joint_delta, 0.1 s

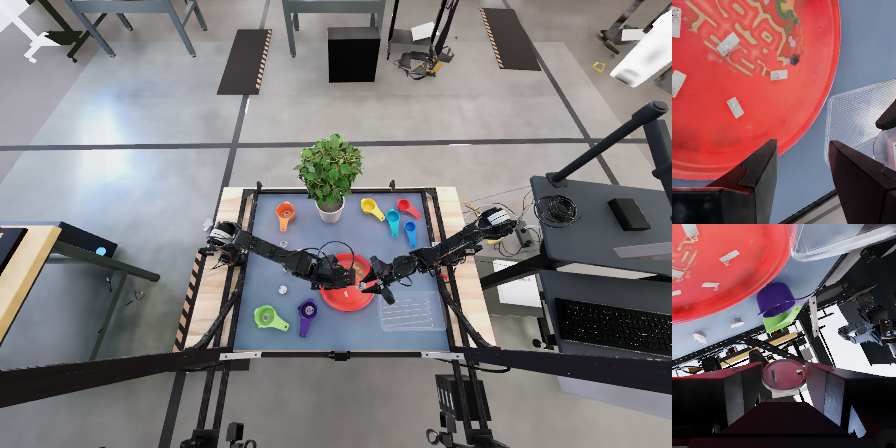R joints 20 83 28 33 1 26, -140 -83 144, -32 87 -37, -90 -15 41, 32. L joints -18 110 82 -29 -6 -104, -130 -11 133, -6 -57 -82, -1 -82 58, 27. Camera -301 19 1035, 43 0 -90, 0 -100 0

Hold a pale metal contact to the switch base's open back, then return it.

R500500500500500500468 L485511480485470538501
